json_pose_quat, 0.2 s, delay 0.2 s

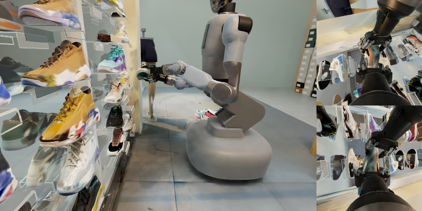R 524 -138 683, 96 4 27, -27 -7 96, 80. L 529 -84 697, 88 -46 -12, 4 31 -95, 60. Camera 391 1147 831, 1 -95 -30, -100 -2 0
{"right": {"position": [0.524, -0.138, 0.683], "rotation": [0.537, 0.431, 0.422, 0.590], "gripper": 0.080}, "left": {"position": [0.529, -0.084, 0.697], "rotation": [0.422, -0.287, 0.691, -0.512], "gripper": 0.060}}

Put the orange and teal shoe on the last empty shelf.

{"right": {"position": [0.524, -0.139, 0.684], "rotation": [0.538, 0.430, 0.422, 0.590], "gripper": 0.038}, "left": {"position": [0.529, -0.084, 0.696], "rotation": [0.422, -0.288, 0.691, -0.511], "gripper": 0.012}}
